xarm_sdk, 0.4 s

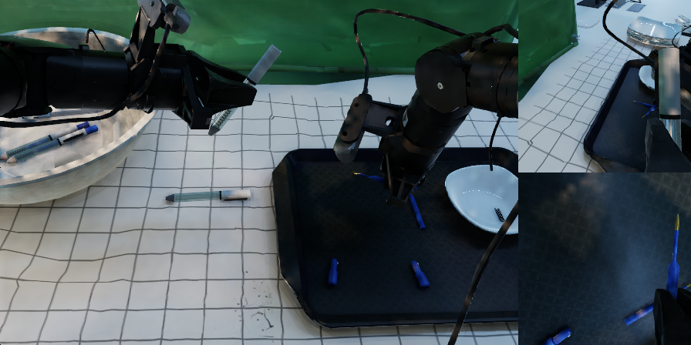R 401 -153 78, 24 -3 -97, 89 -39 23, 6. L 412 57 220, 34 -89 -30, -92 -38 8, 13. Camera 9 48 518, 67 -3 -74, -1 -100 3
right.set_servo_cartesian([401.1, -153.0, 78.2, 166.6, -3.7, 67.5])
right.set_gripper_position(49)
left.set_servo_cartesian([411.7, 57.5, 220.4, 164.6, -72.0, -52.9])
left.set_gripper_position(113)

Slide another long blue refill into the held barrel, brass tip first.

right.set_servo_cartesian([408.3, -142.3, 122.5, 160.0, 9.1, 107.7])
right.set_gripper_position(0)
left.set_servo_cartesian([411.7, 57.5, 220.5, 164.6, -72.0, -52.9])
left.set_gripper_position(0)
